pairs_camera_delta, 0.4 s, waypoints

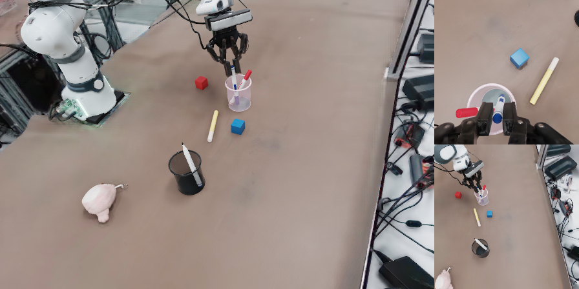R 51 -240 1017, 23 85 47, -92 35 -19, 13. Camera 744, -12 -67 -74

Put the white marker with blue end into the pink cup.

position x=+7 y=+10 z=+8 rotation rx=+0.8 ry=+0.3 rz=-0.2 grip=-13
